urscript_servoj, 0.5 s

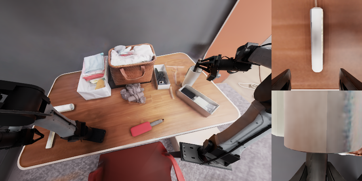R joints -19 113 90 -49 -69 107, 444 -300 205, 41 85 -34, -90 43 -2, 23. L joints 116 82 58 -67 11 95, -68 532 109, 18 8 -98, 34 -94 -2, 59. Camera -47 -29 579, 56 16 -81, 17 -98 -8
servoj([-0.3403, 1.9796, 1.5753, -0.8563, -1.2103, 1.8757]) # right
rq_move(197) # right
servoj([2.0170, 1.4263, 1.0137, -1.1610, 0.1986, 1.6652]) # left
rq_move(101) # left

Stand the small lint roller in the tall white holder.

servoj([-0.3437, 1.9874, 1.5376, -0.8244, -1.2150, 1.8695]) # right
rq_move(255) # right
